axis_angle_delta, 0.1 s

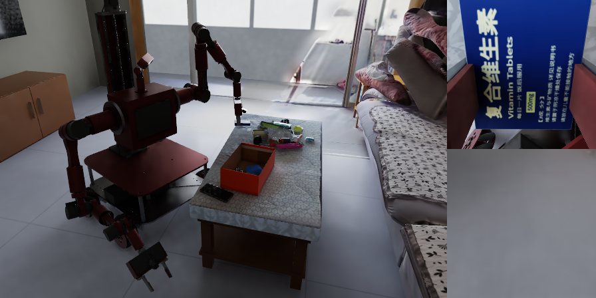R 634 -420 -274, 74 0 -67, -1 -100 -1, 92. L 297 502 86, 5 3 -100, 67 -74 1, 46. Base. Head 40 42. Camera 1498 -981 877, -59 66 -46, 75 67 0

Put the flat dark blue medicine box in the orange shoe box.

right position: 0.0 0.0 0.0
left position: 0.2 0.2 0.1; rotation: 0.44 -0.12 -0.89 0.2; gripper: 4.3
base: 0.0 0.0 0.0
head: -0.1 -0.1
